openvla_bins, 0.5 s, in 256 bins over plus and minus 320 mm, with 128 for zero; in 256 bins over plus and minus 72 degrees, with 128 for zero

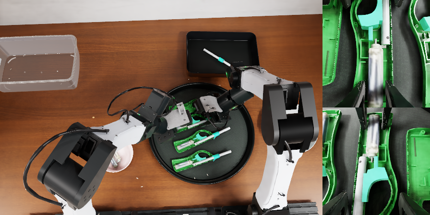R 136 37 928, -67 49 56, -34 -87 35, 51. L 43 69 914, 51 15 85, 33 87 -35, 22. Camera 897, 0 -37 -93

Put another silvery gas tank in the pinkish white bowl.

128 128 128 128 128 128 106 128 127 126 128 128 128 14
